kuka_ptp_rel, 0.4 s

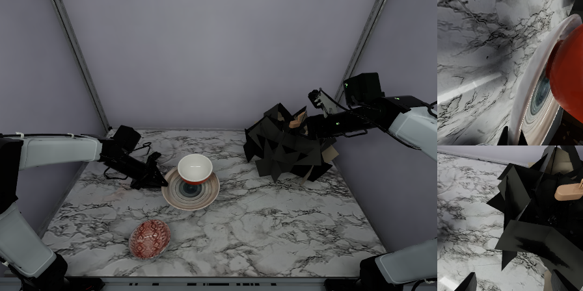R joints 12 80 81 -46 -17 -2, 367 -283 285, 61 41 -68, 41 -90 -18, 67. L joints -20 96 59 -33 44 -28, 287 173 114, 2 -74 -68, 0 -68 74, 8. Camera -166 5 668, 77 -2 -64, 0 -100 2

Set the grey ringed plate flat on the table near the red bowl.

R: PTP_REL {A1 12.73, A2 -1.74, A3 0.12, A4 -9.65, A5 1.38, A6 18.01}
R: GRIP(67.8)
L: PTP_REL {A1 -8.02, A2 4.84, A3 0.49, A4 0.61, A5 1.06, A6 4.75}
L: GRIP(0.0)
